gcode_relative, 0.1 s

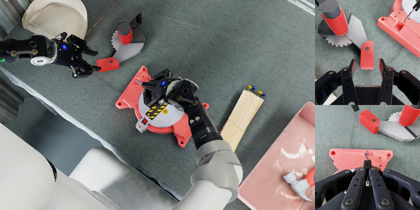R 429 60 76, 3 65 -76, 100 3 6, 4. L 412 246 60, 48 -46 -74, -69 -72 0, 53. Camera 138 -179 1102, 24 16 -96, 56 -83 0

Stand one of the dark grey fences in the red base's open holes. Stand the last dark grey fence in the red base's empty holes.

T1 G91 G1 X-1.8 Y0.5 Z-2.7 A0.2 B0.4 C-0.1 S0.0
T2 G91 G1 X0.0 Y0.0 Z0.0 A0.0 B0.0 C0.0 S52.0
